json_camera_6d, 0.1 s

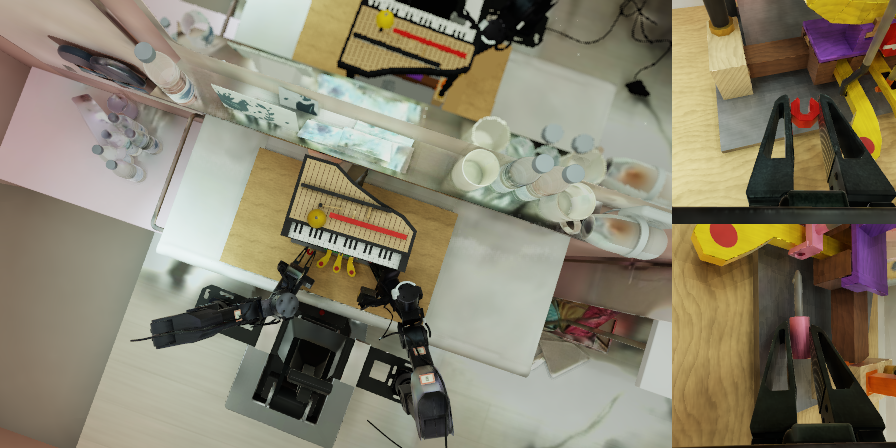R 106 112 1183, -47 -66 59, 19 -73 -66, 12. L -74 81 1150, 48 -78 40, 86 51 -4, 16. Camera 1296, 0 -6 -100
{"right": {"position": [0.106, 0.112, 1.183], "rotation": [-0.860, 0.198, -0.470, 0.191, -0.729, -0.657], "gripper": 0.012}, "left": {"position": [-0.074, 0.081, 1.150], "rotation": [0.167, -0.361, -0.918, 0.860, 0.509, -0.043], "gripper": 0.016}}

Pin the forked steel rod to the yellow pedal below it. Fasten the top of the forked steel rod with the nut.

{"right": {"position": [0.106, 0.112, 1.183], "rotation": [-0.861, 0.198, -0.469, 0.191, -0.729, -0.657], "gripper": 0.000}, "left": {"position": [-0.046, 0.096, 1.146], "rotation": [0.210, -0.345, -0.915, 0.784, 0.618, -0.053], "gripper": 0.001}}
